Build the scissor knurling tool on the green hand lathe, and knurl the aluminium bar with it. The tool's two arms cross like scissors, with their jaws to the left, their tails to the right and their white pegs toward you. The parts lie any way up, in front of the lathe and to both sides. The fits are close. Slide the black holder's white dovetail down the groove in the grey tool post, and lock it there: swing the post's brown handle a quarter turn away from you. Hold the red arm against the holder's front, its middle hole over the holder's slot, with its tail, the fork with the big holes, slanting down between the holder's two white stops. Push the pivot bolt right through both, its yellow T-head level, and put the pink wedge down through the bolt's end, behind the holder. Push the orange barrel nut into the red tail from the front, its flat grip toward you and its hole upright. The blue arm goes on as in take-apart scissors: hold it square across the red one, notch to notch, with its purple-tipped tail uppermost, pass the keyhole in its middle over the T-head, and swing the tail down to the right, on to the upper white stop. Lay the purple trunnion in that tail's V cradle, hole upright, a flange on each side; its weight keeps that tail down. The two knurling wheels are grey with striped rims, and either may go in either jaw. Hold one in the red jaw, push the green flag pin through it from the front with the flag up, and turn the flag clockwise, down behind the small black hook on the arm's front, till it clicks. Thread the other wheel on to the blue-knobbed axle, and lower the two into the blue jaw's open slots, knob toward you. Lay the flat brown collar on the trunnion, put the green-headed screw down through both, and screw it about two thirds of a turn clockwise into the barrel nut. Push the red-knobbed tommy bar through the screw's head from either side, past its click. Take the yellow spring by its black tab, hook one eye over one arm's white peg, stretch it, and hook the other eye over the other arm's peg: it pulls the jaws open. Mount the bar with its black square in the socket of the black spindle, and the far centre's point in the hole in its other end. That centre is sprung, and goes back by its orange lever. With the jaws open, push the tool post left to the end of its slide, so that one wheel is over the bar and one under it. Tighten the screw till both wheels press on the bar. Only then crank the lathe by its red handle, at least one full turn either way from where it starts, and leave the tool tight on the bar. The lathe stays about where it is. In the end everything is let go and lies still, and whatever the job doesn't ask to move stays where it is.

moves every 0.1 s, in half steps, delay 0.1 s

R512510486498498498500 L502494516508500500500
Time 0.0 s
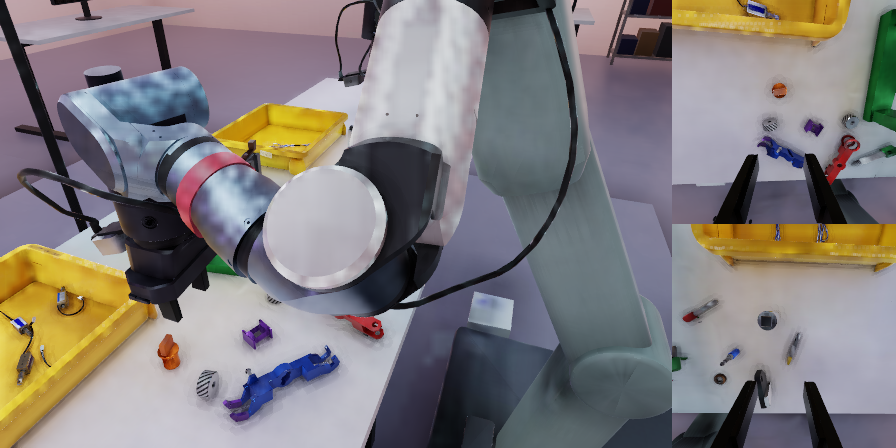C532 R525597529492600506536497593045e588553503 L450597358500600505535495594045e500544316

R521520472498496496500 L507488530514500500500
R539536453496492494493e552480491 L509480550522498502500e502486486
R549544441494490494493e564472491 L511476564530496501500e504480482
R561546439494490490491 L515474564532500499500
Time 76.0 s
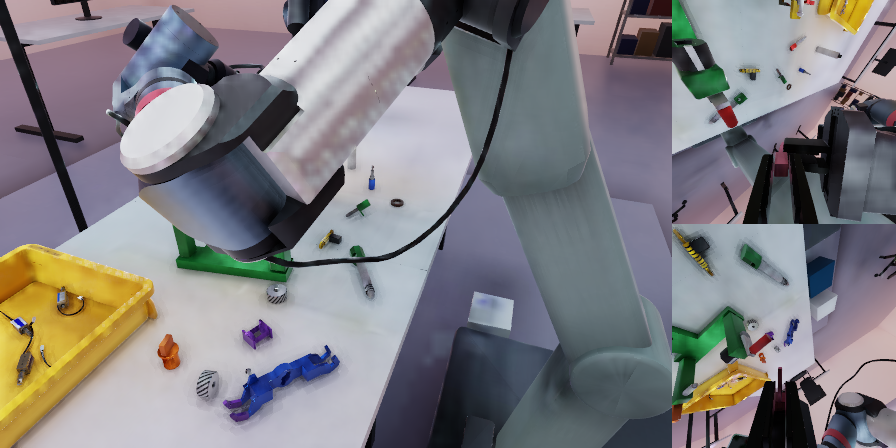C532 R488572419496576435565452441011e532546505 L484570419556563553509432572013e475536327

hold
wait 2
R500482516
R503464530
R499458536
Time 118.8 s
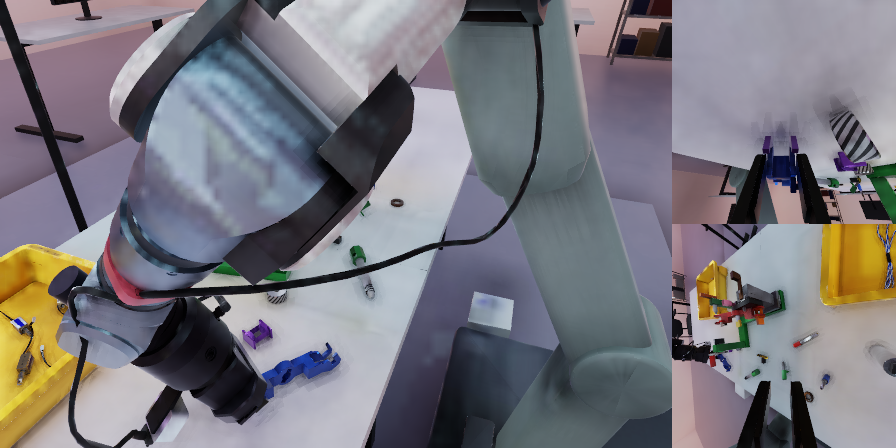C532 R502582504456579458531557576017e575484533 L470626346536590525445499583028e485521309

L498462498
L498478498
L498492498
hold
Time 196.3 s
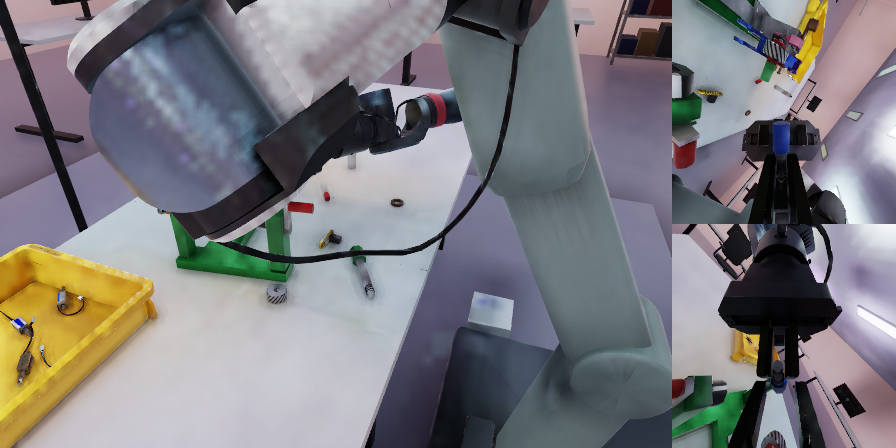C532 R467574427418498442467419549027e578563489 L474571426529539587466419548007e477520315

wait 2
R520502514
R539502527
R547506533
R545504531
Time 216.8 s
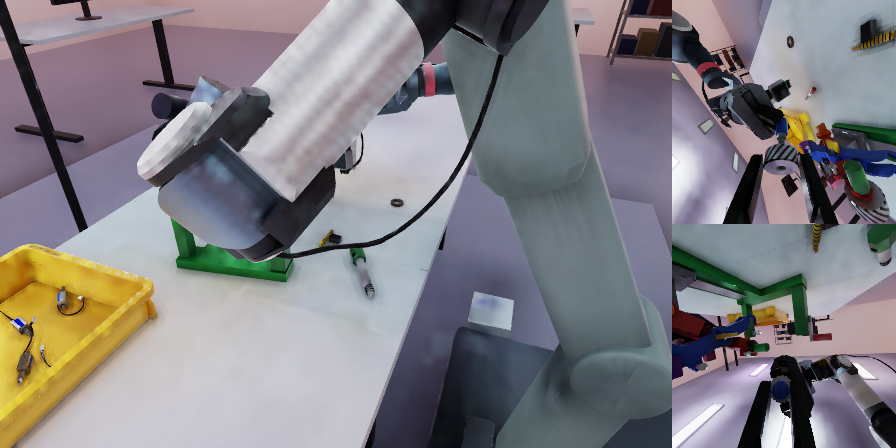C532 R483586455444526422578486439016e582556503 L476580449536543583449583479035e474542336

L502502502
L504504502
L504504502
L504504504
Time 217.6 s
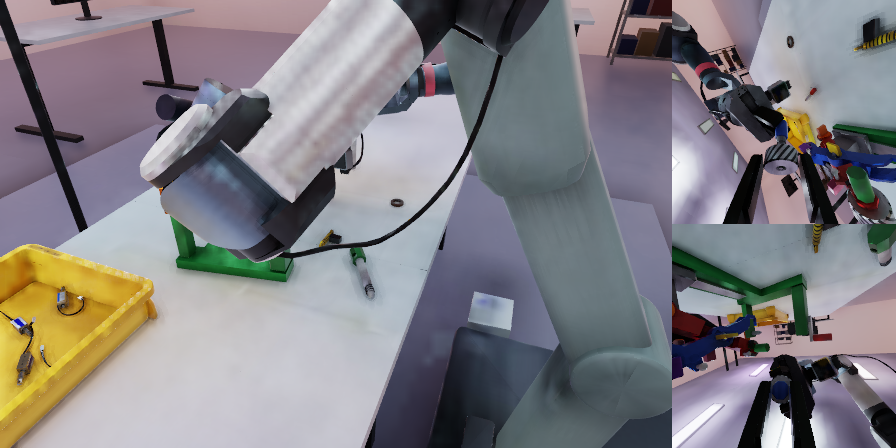C532 R483587455444527422578486439016e582556503 L477580450536543583449583478035e474542337

L504504504
L506504504
L506504504
R500500500 L500500500
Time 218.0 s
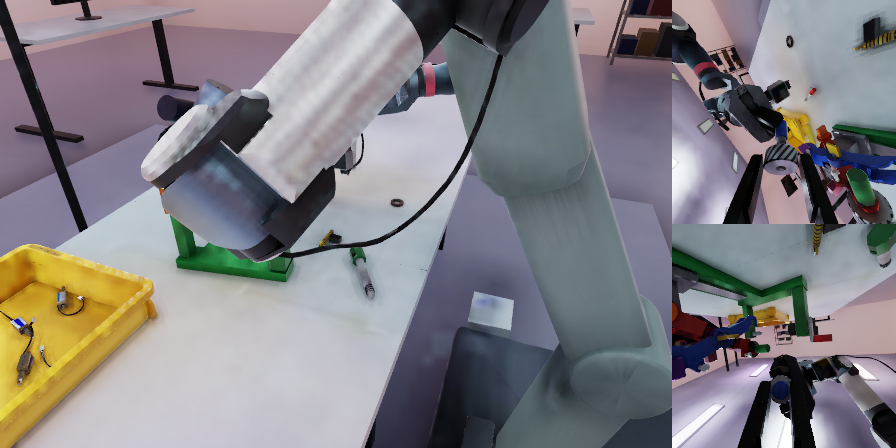C532 R483587455444527422578486439016e582556503 L477581451535543583449583478035e474542337

hold
hold
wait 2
L496496494
L492492486
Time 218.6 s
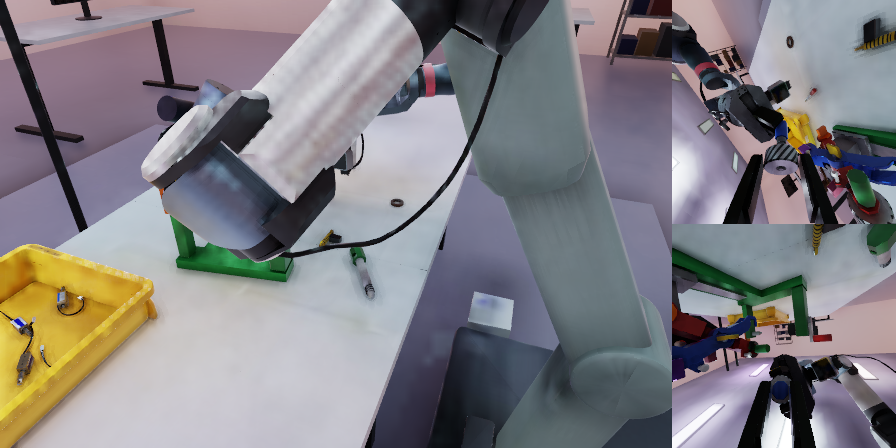C532 R483587455444526422578486439016e582556503 L477581450536543583449583479035e474542337

L490492482
L492492482
L494492482
L494494480
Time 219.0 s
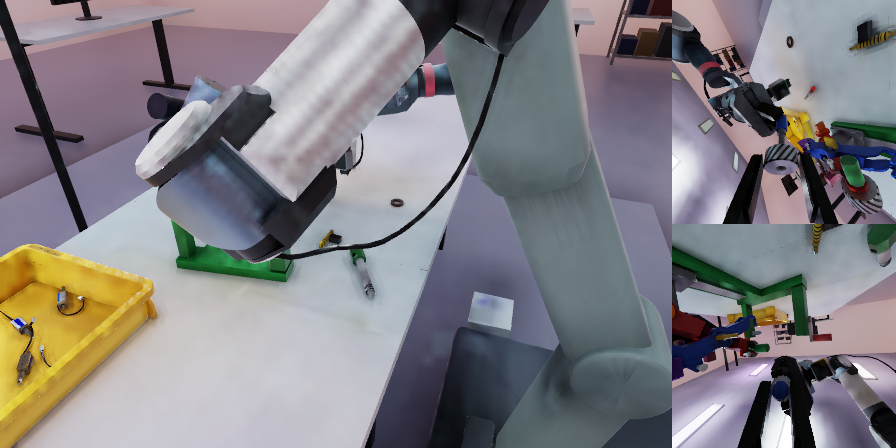C532 R483587455444526422578486439016e582556502 L475579447536543583449583479035e474541335

L496496488
hold
hold
hold
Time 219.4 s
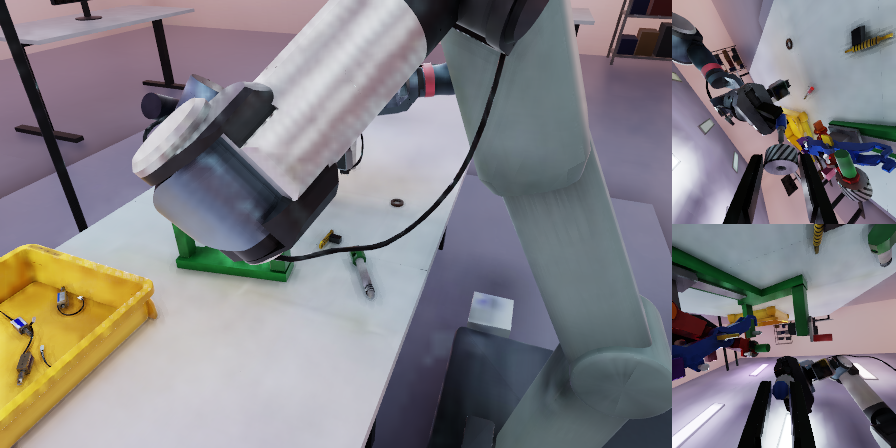C532 R483587455444526422578486439016e582556503 L474578445536543583449583478035e475540333

L498500506
L496500512
L498500508
hold
hold
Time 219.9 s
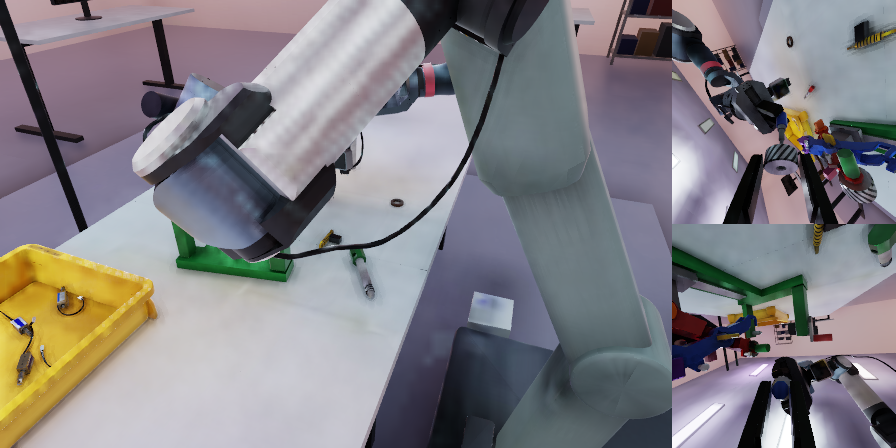C532 R483587455444526422578486439016e582556503 L474578447536543583449583478035e474540334

hold
L502502502
L502502502498500502490
L502502504
L502502504
L502502504
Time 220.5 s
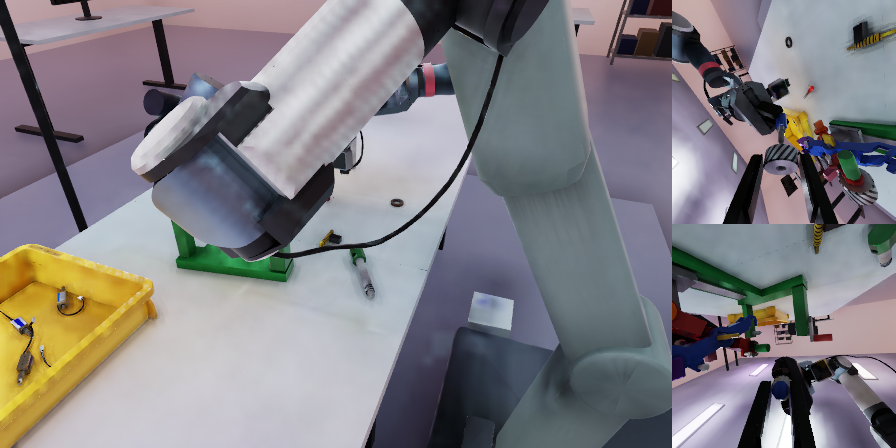C532 R483587455444526422578486439016e582556503 L474578447535544582448583478035e474540335

L502502504
L502504504
L502502504
L502502504
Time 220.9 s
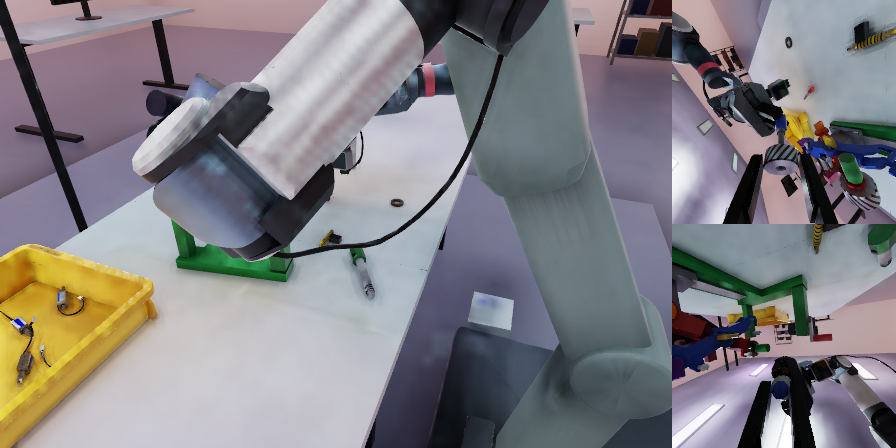C532 R483587455444526422578486439016e582556503 L475579448535544582448583478035e474540335

L502502504
L504502504
L504504504
L504504506
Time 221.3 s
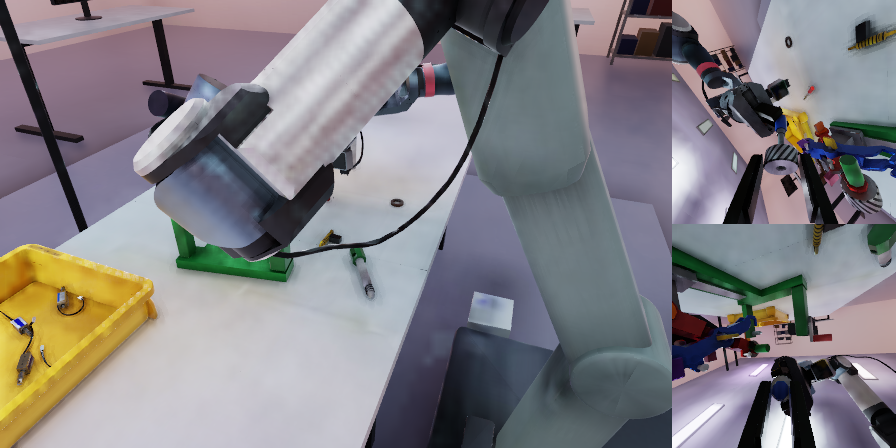C532 R483587455444526422578486439016e582556503 L475579448535544583448583478035e474541335

L504502504
L502502502500500500507
L502502504
L504504504
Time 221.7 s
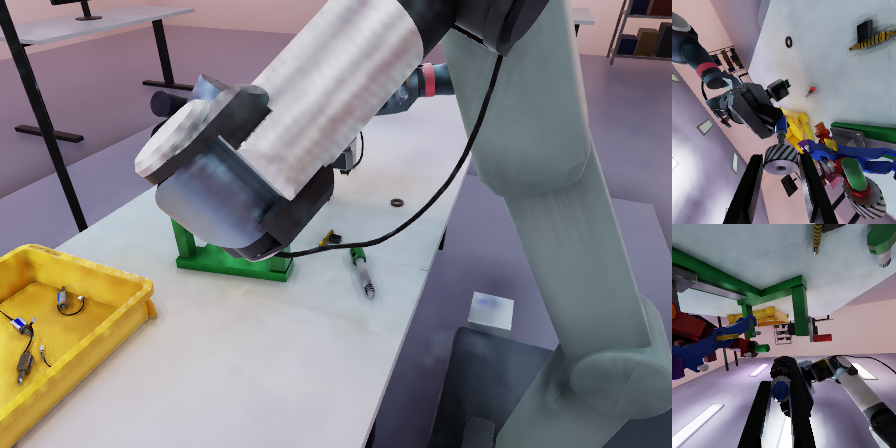C532 R483587455444526422578486439016e582556503 L475579449535544583448583478036e474541336

L504504504
L504504504
L504502504
L504502504
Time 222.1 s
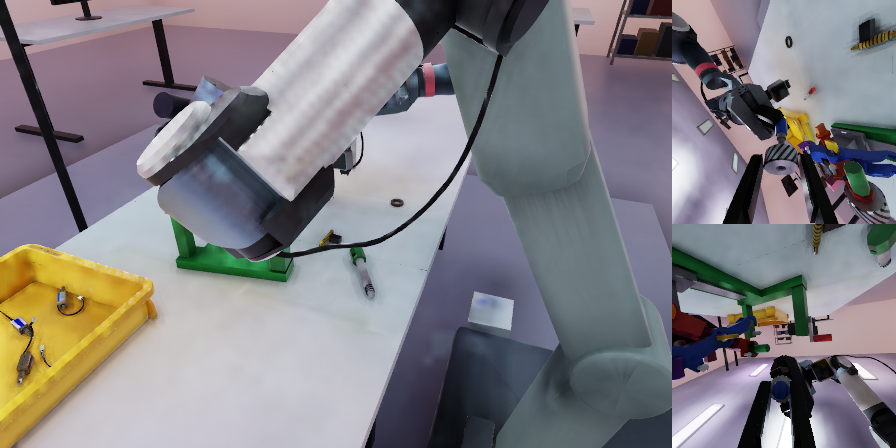C532 R483587455444526422578486439016e582556503 L476580449535544583448583478036e474542336

L504502504
L504504504
L504504504
L504504504
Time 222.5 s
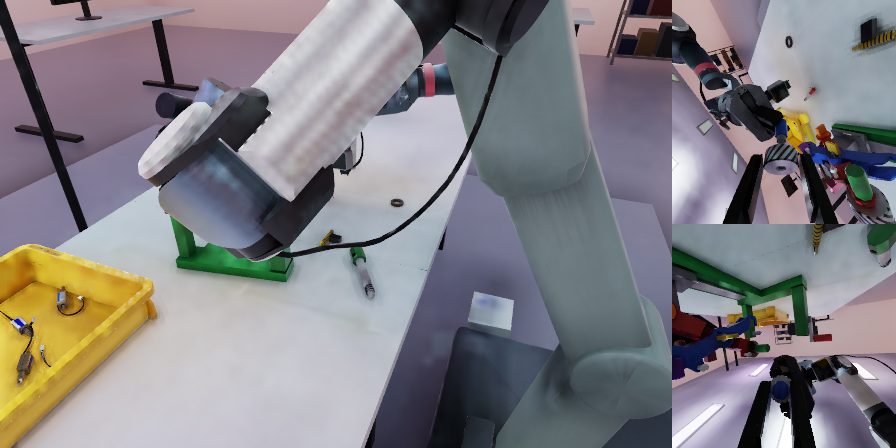C532 R483587455444526422578486439016e582556503 L476580450535544583448583478036e474542337

L504502502
L504502502
L504504504
L504504504
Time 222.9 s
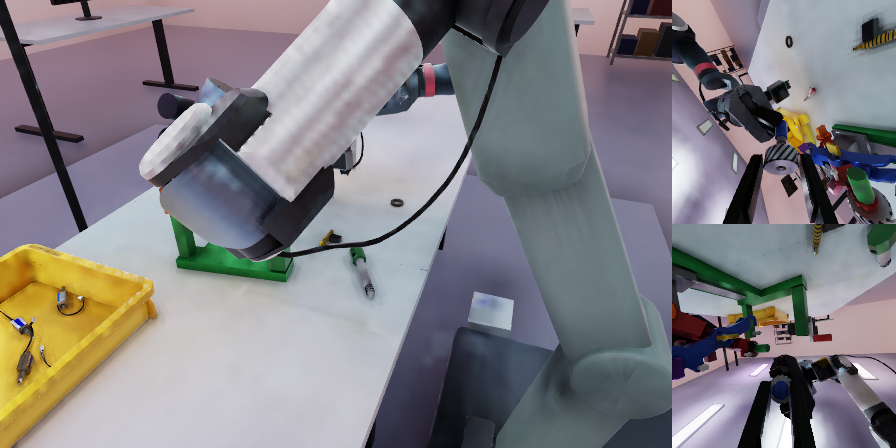C532 R483587455444526422578486439016e582556503 L477581450535544583448583478036e474542337

L506504504
L506504504
L506504504
L506504504
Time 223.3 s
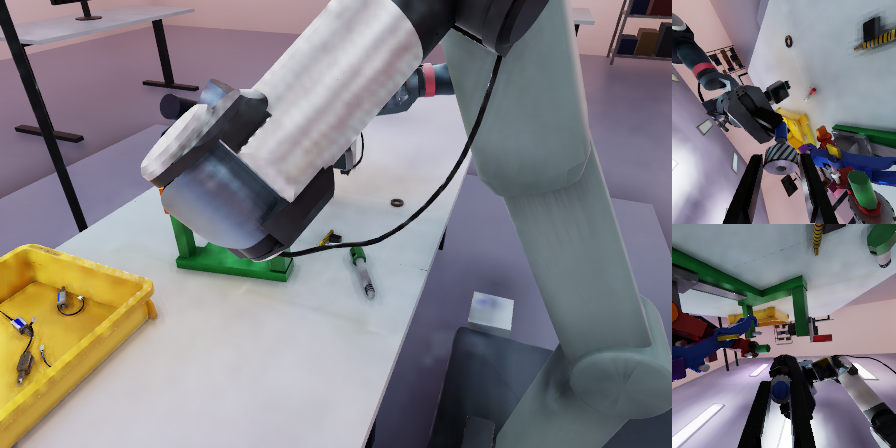C532 R483587455444527422578486439016e582556503 L477581451535544583448583478036e474543337

L506504504
L504504504
L504504504
L504504504
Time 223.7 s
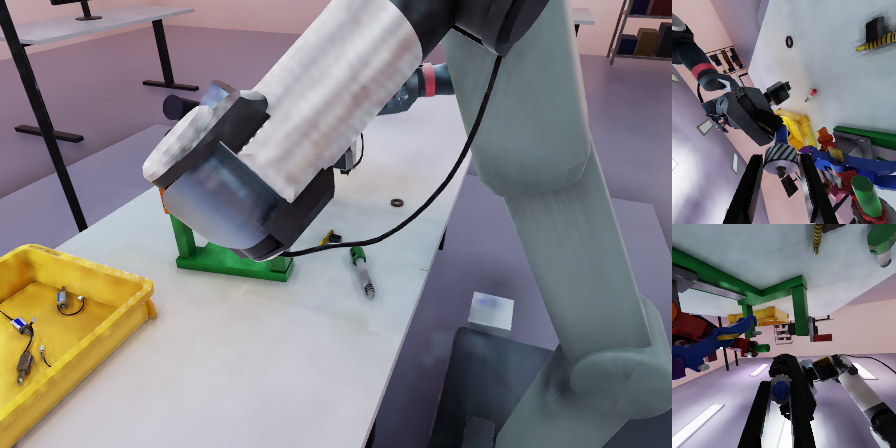C532 R483587455444526422578486439016e582556503 L478582452535544583448583478036e474543338

L504502502
L504502502
L504504504
L504502502
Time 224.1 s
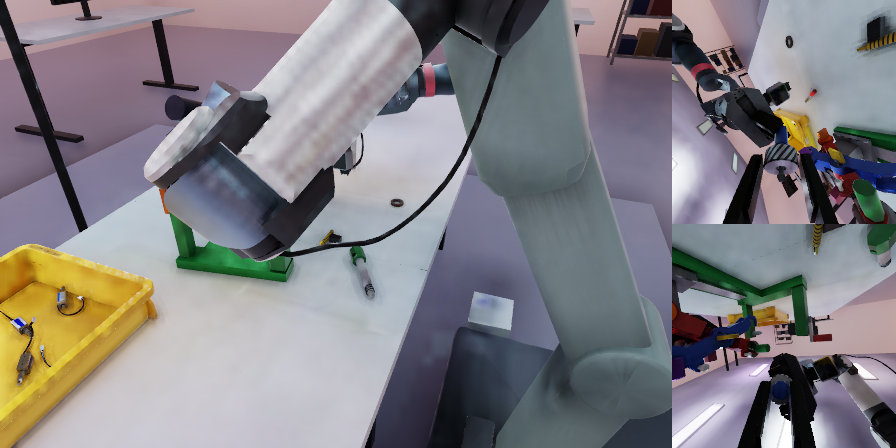C532 R483587455444526422578486439016e582556503 L478582452535544583448583478036e474543338

hold
hold
hold
L502500502500500498514
L502500502500500498508
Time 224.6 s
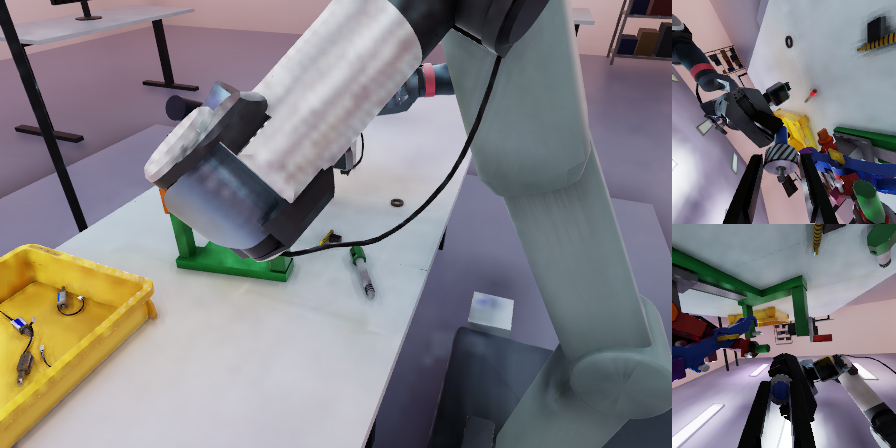C532 R483587455444527422578486439016e582556503 L479582452535544583448583478037e474543339

hold
hold
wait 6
L492490482
L483480462
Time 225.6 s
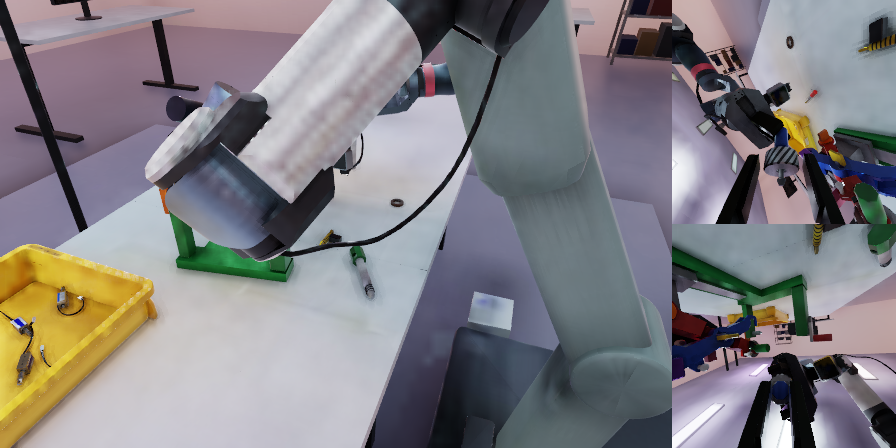C532 R483587455444526422578486439016e582556503 L479582452536544583449583478043e474543338

L483476462500506510500
L487472472502512516500
L494468486504518522500
L496468496505522528500
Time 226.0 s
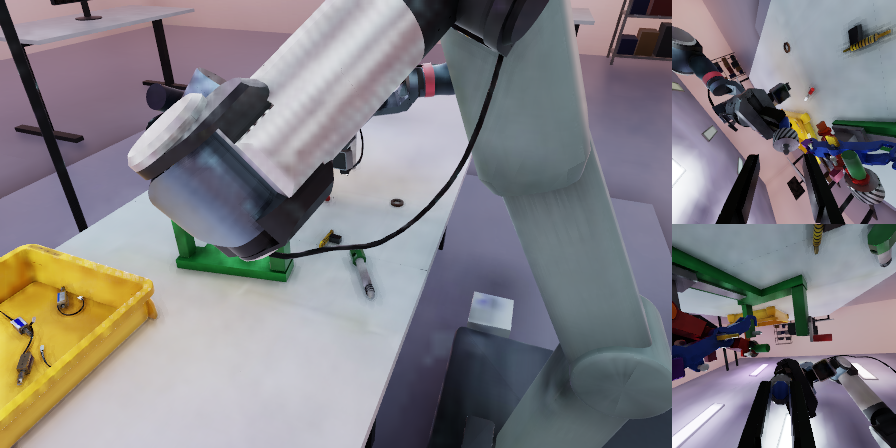C532 R483587455444526422578486439016e582556503 L476577446538546581441579483043e473539334

L498468498507524530500
L498468498507522530500
L496474494505522530500
L494480492507524532500
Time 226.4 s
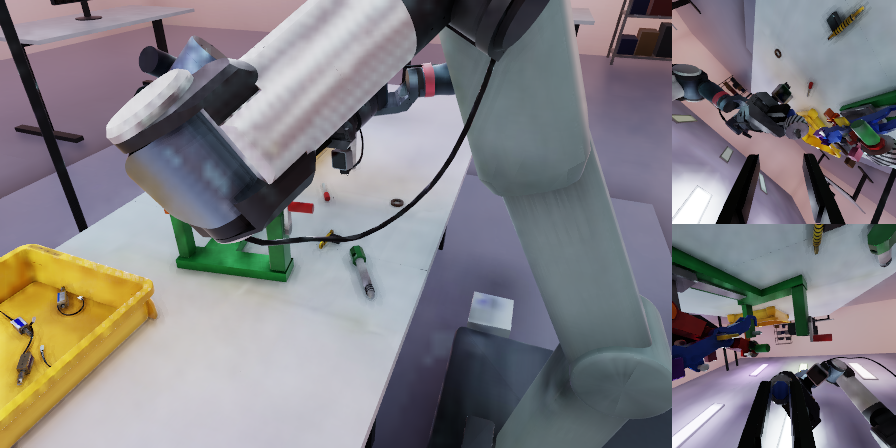C532 R483587455444526422578486439016e582556503 L476570445541551576424565497043e470535335

L492486486507522530500
L494492482505522530500
R500496492502502492490 L492498478505522530500
R500492484502504484490 L490502474505522530500
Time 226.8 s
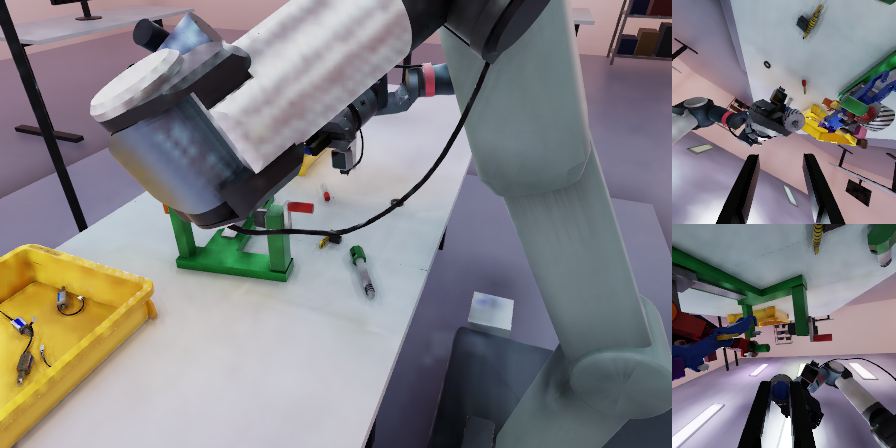C532 R483587455444527422578485439016e581555503 L475568442542557571413546514043e468531335

R499484472502504478490 L487508470505522528500
R497480464501506472490 L487508470505522528500
R497474458503508472490 L487510470505522528500
R499474456505512470490 L487510468507522530500e508498486
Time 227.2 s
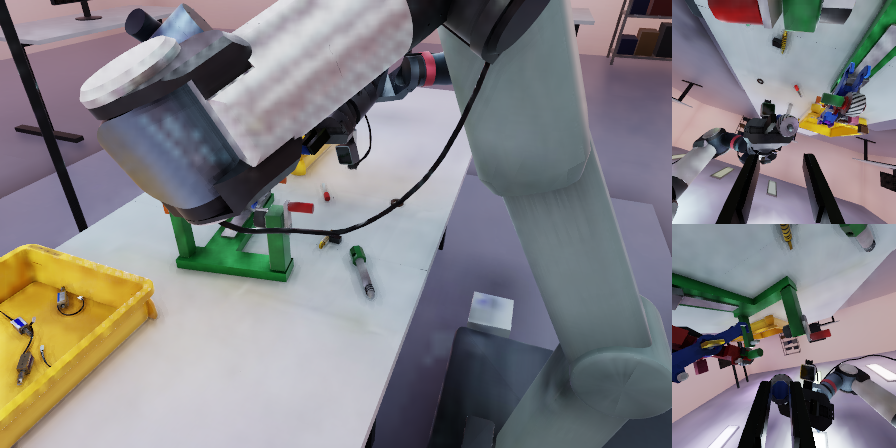C532 R482584449446539425569470434016e580552508 L473569436541563566409526531043e467529333

R497474456505514472490 L487510468505522528500
R495474454504516474490 L489510468505522528500
R485494458504520478490 L489510470505522530500
R477514462504524480490 L489512468505522528500
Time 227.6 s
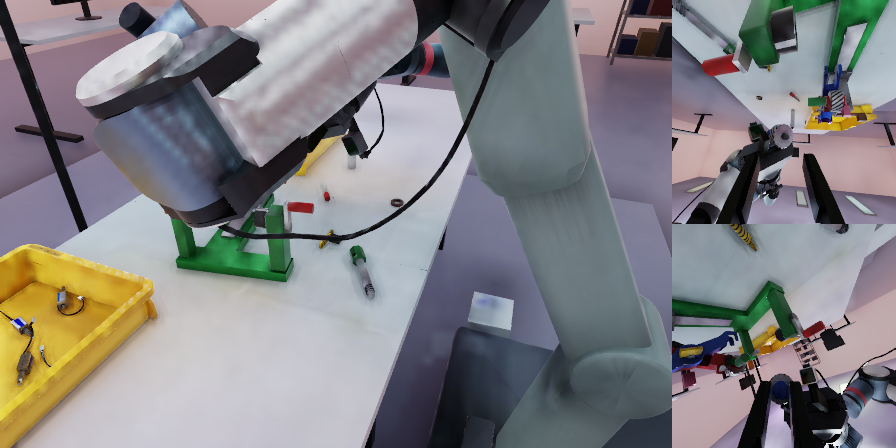C532 R481581441447554434552458425016e574553508 L470571430537569562412504548043e469528330

R475528464500526480490 L487510468505522528500
R471532467498528482490 L487510468505522528500
R471536469498532486490e494544410 L489510468505522530500
R471534467498532490490e502538404 L489510468505522530500
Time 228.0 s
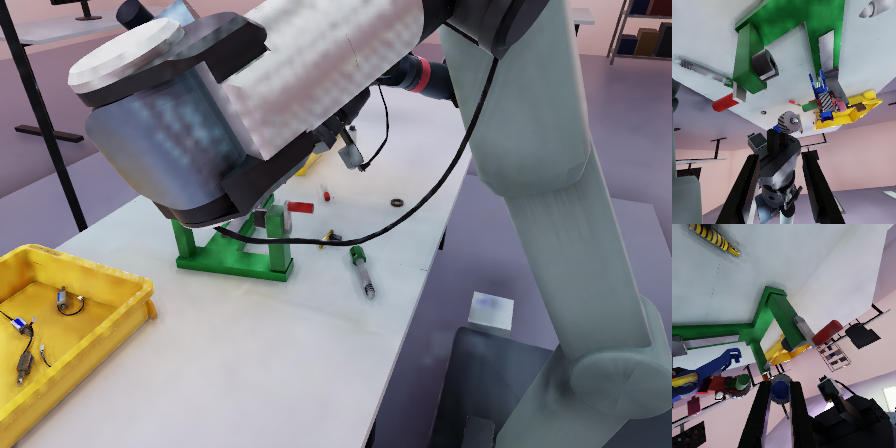C532 R476587435443562447528453416016e570562495 L468573424532574559423484562043e470525326

R475538468494534492490 L489510468505522528500
R473536472494534494490 L487510468505520528500
R470532489492534496490 L487510470505522528500
R462524503490534502490e503506460 L489510470505522528500
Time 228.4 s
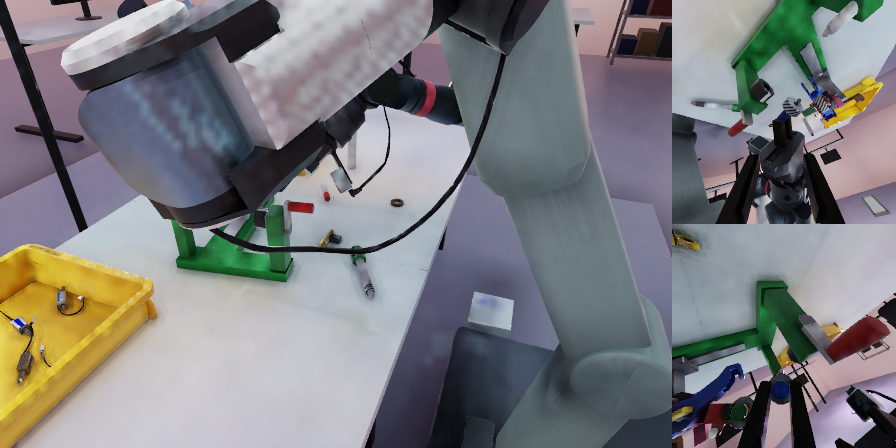C532 R469595430434564461503450413016e571567477 L466575417526578557441466573043e472522321

R464524513490534504490e502502476 L489510468505522528500
R466522513490528506490 L489510466505522530500
R474516508490522504490 L487510468505520530500e522490474
R480512510492518502490 L489512468505522528500e524490476
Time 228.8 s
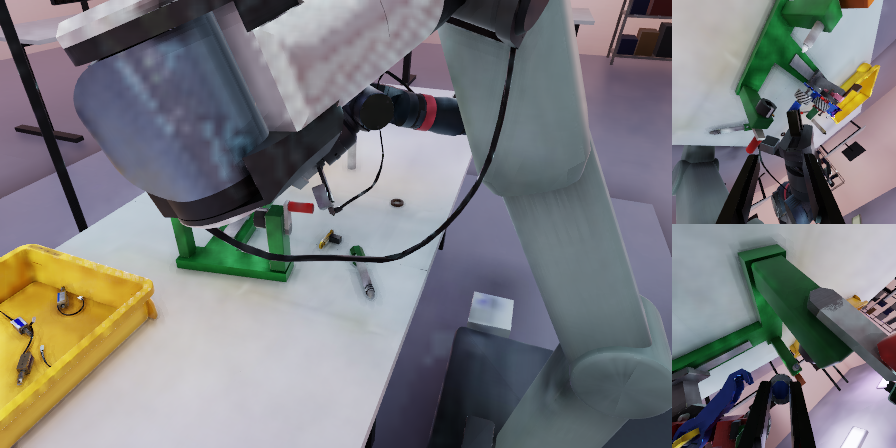C532 R461599432424559472486443419016e571568469 L463577411518580557463452580043e476518316

R490504504496508502490e494500510 L489510470505522528500
Re494500526 L489510468505522528500
L489510468505522528500
L489512466505520528500
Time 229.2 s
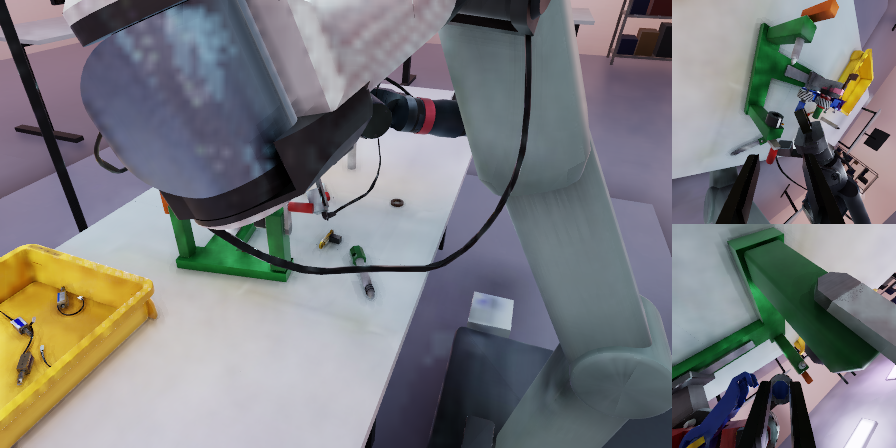C532 R459600433422558475481441421016e571568469 L461578405510581558489443581043e480514311

L491512466505522528500
L491512466503522528500
L491510470502520526500
L491510470502520524500
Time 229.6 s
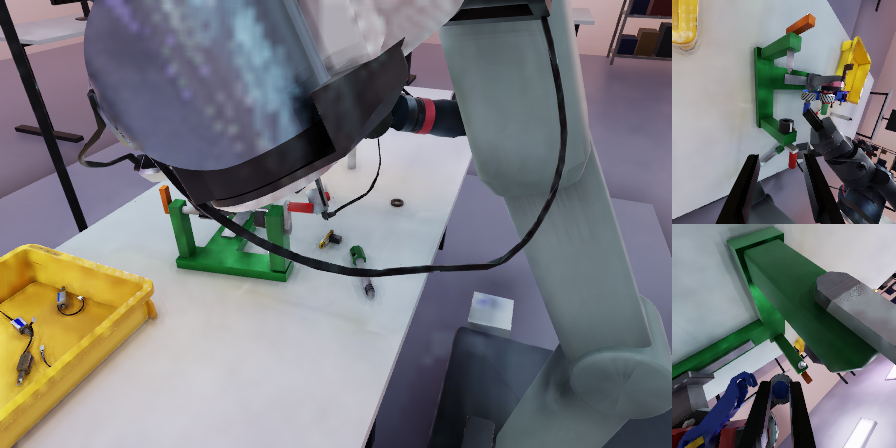C532 R459600433422558475482441421016e571568469 L458580399503580560515440579043e484509307

L496508476502516518500
L496506480502510514500
L498504490502504506500
L502502496e506508496
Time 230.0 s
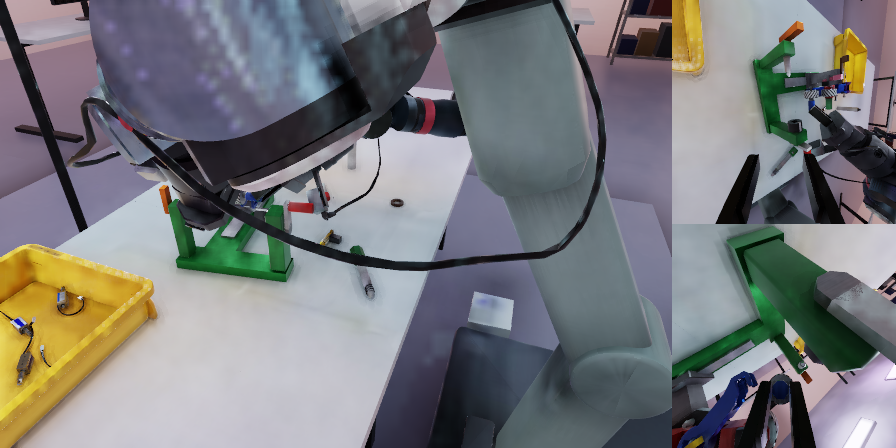C532 R459600433422558475482441421016e571568469 L457581395499579562531442575043e487505304

hold
hold
hold
hold
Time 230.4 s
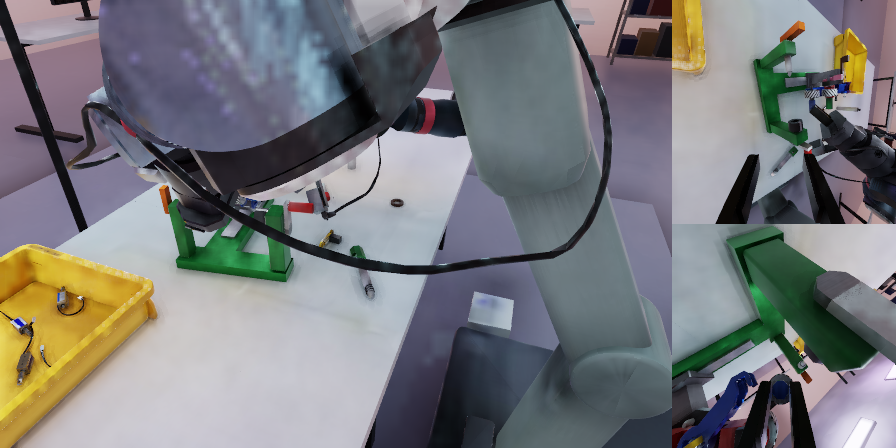C532 R459600433422558475482441421016e571568469 L457581395499579562531442575043e488506304

R502506508
R504510514500498502490
R504514518
R504514516
R502508508
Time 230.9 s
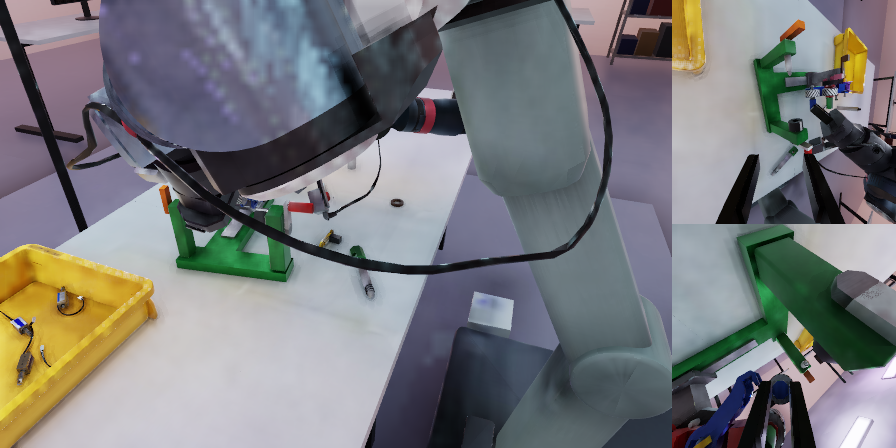C532 R460602435422557474483441421016e571568472 L457582395499579562531442575043e488506304

R502504504
R502504502
R502504502
R502504502
R502504502
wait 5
R500502502
hold
R500502504
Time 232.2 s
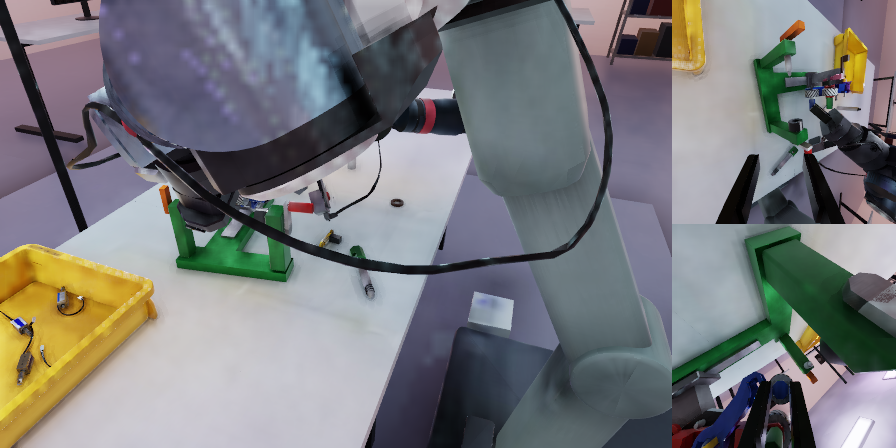C532 R460603436422557474483441421016e572568473 L457581395499579562531442575043e488506304

R500502504
R500502506
R500502504
R500502504
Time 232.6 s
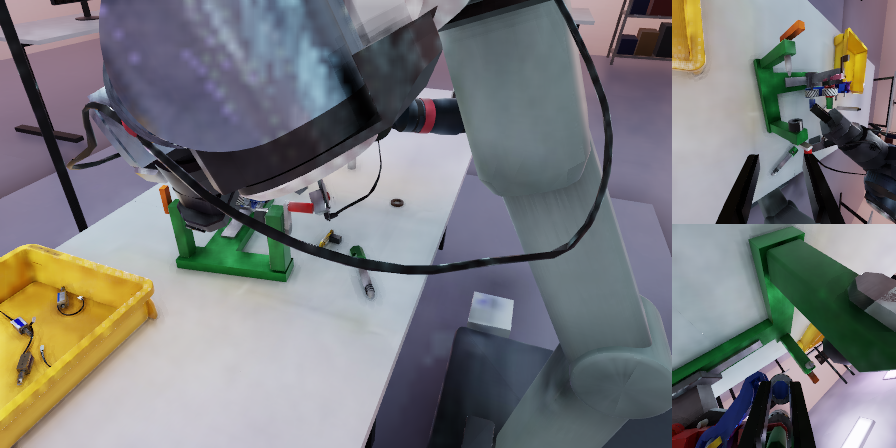C532 R460603437422557474483441421016e572568473 L457581395499579562531442575043e488506304

R500500504
R500502506
R500502506
R500500504
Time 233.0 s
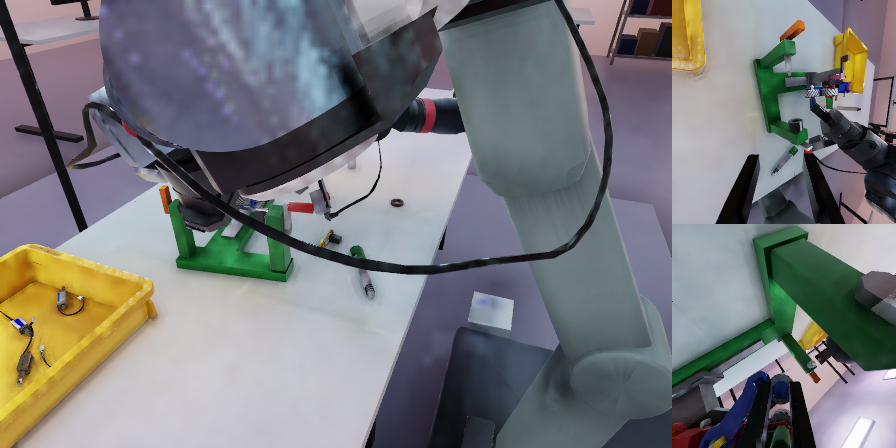C532 R460603438422557474483441421016e572568474 L457581395499579562531442575043e488506304

R500500504
R500500504
R500500504
R500502504
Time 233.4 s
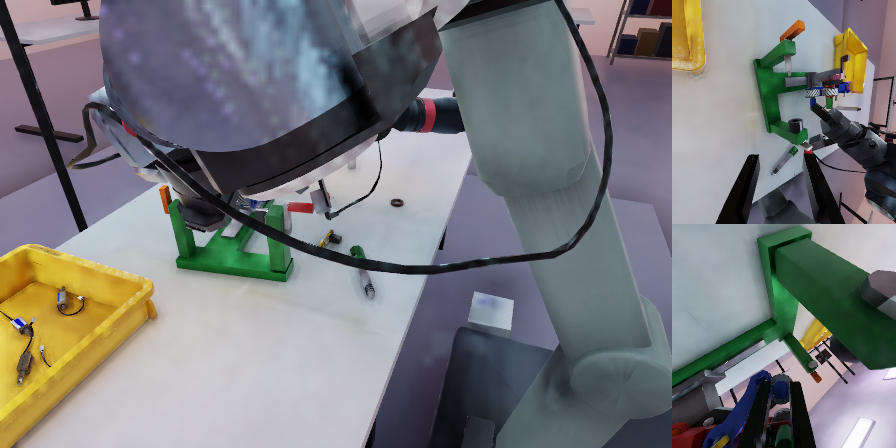C532 R461604438422557475483441421016e572568475 L457581395499579562531442575043e488506304

R500502506
R500502506
R500500504
R500500504
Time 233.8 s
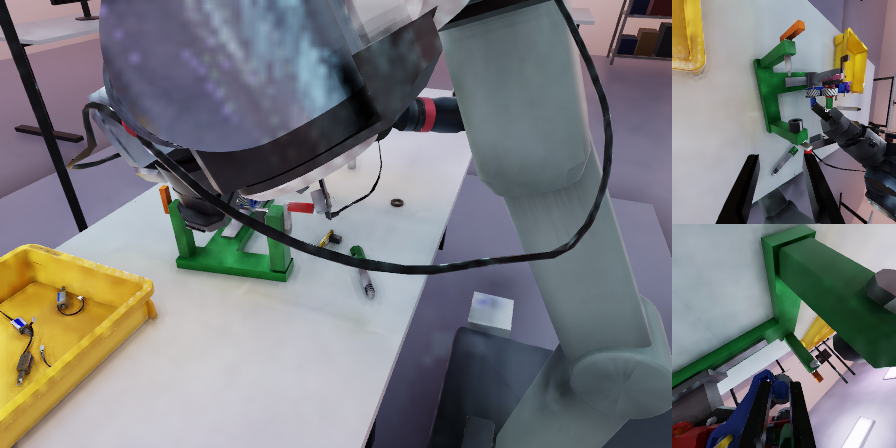C532 R461604439422557474483441421016e572568475 L457581395499579562531442575043e488506304

R500502506
R500502506
R500502506
hold
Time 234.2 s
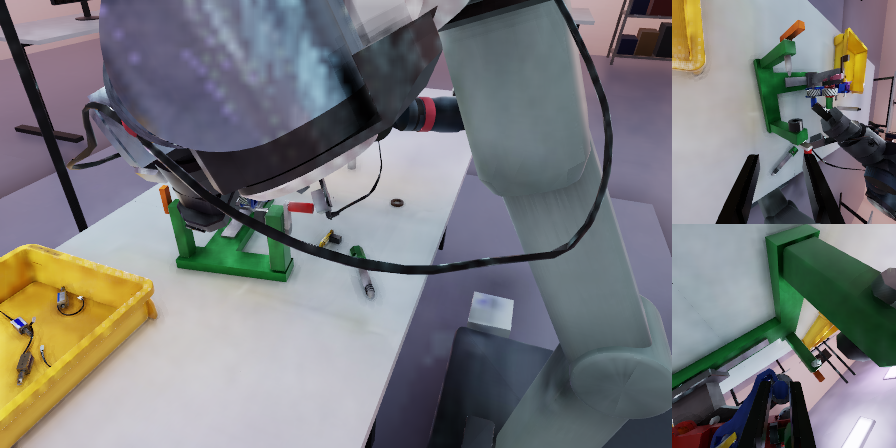C532 R461605440422557474483441421016e573567476 L457581395499579562531442575043e488506304

R500500504
R500502504
R500502506
R502502506
